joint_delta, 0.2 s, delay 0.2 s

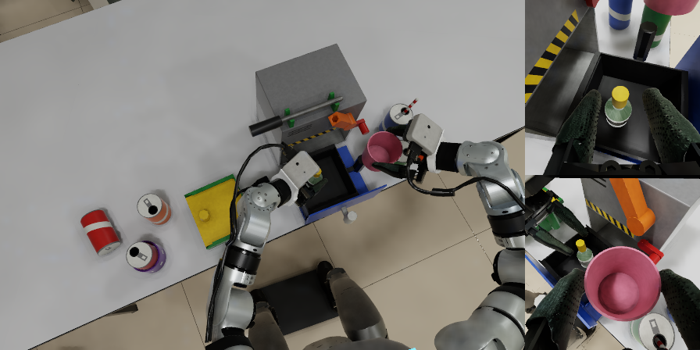R joints -24 -64 0 6 36 43 57, 348 -226 181, 57 58 -58, 71 -71 0, 66. L joints -61 13 -39 33 -17 37 -42, 364 -99 99, 26 -79 -55, -95 -32 1, 37. Camera 175 81 869, 28 -10 -96, -33 -94 0

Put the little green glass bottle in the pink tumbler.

R500500500500500500500459 L483461493589514446502499
